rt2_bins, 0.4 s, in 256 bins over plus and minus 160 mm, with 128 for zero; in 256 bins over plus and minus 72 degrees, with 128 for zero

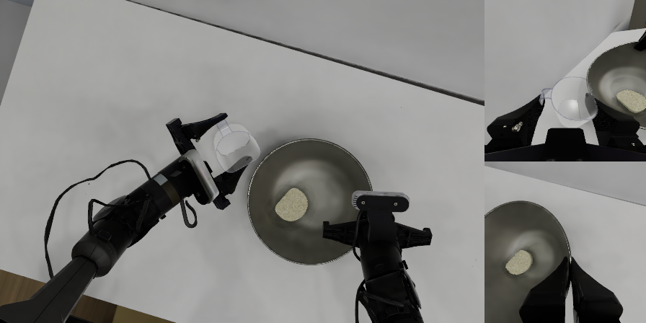R 415 -118 117, 50 6 -86, 24 -97 7, 3. L 448 137 145, 78 -52 -35, -62 -71 -34, 78. Camera 388 99 953, 4 1 -100, 32 -95 0

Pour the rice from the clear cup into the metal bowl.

0 130 116 109 144 132 128 255 131 146 81 114 142 150 127
